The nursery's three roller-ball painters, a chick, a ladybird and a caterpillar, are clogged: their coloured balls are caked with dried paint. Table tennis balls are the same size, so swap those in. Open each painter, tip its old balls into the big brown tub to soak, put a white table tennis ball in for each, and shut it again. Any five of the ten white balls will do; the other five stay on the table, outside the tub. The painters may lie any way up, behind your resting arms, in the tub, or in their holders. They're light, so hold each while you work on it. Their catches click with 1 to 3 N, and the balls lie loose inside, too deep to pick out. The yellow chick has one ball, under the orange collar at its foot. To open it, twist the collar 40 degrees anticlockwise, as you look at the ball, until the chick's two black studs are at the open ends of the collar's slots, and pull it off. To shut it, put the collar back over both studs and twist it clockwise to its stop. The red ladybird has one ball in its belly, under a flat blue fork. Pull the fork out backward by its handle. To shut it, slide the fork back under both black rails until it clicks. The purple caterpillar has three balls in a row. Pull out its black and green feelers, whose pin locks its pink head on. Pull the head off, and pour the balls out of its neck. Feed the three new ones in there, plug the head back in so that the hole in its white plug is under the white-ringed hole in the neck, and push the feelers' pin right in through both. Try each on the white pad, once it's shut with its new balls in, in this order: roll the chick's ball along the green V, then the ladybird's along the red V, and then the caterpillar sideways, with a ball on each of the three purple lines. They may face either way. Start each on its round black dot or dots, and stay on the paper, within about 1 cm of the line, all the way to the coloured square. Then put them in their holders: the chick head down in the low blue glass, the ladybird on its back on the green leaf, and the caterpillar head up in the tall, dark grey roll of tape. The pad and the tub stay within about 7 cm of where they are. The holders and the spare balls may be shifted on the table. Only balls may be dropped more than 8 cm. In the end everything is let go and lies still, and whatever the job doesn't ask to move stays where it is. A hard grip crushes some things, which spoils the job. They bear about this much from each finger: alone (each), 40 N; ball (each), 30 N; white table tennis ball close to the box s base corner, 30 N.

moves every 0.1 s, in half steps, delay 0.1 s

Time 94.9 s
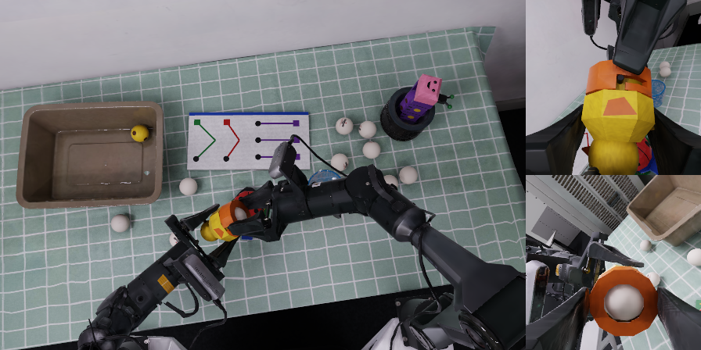C577 R484698273409538487518567572061 L480702272572516567559536428058

R499500497495496502490 L503494499
R496500499497496503490 L503494499
L503494499
L503494499
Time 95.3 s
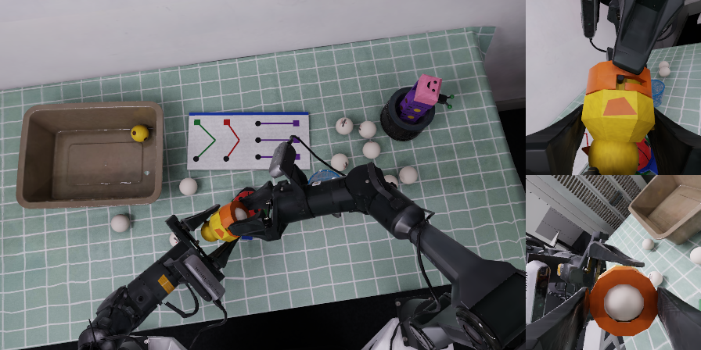C577 R484698273408537485516569570061 L480702272572517567559536428058

L503494499
L503492499
L503492499
L503492499
L503492499
L503492499
R498498499494500498490 L503492499
R497496501490504498490 L503492499
R497498501483508495490 L503492499
R497498501478512491490 L503492499
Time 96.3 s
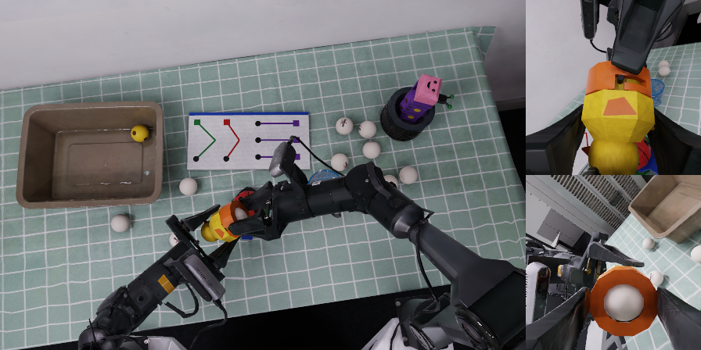C577 R485698273408537485518572567061 L480702272572517567559536428058

R497498503470518488490 L502492501
R500500500500500500490 L502490501
R500500500500500500490 L499490504508500501490
L499490504508500501490
